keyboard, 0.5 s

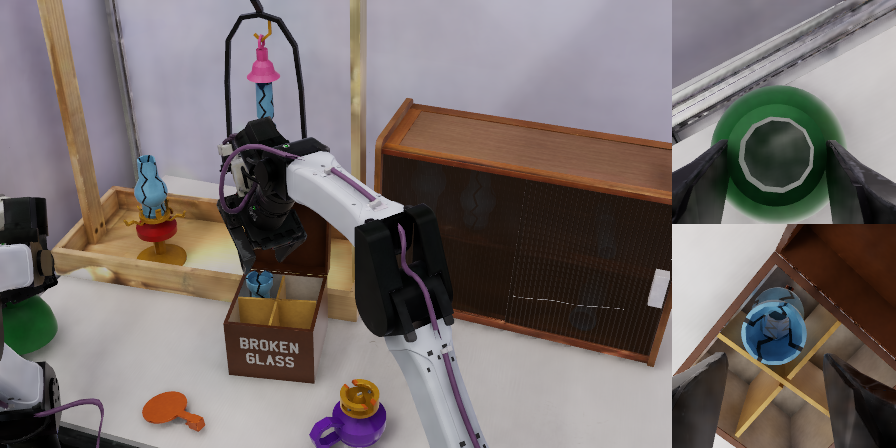R -119 716 980, -32 82 48, 85 1 53, 56. L -520 774 973, -58 53 63, 74 0 68, 51. Camera 884, 0 55 83, 100 0 0

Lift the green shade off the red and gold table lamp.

L> d5 f13 s1 l1 x13
